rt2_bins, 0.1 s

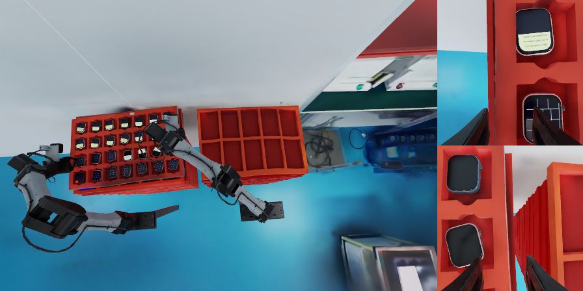R 393 72 112, 48 1 -88, 4 -100 1, 41. L 303 580 91, 46 -1 -89, 4 -100 3, 41. Camera 100 -109 1063, 22 -1 -97, -7 -100 0

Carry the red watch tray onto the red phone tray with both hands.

0 119 128 137 128 127 128 99 119 127 135 128 127 127 99
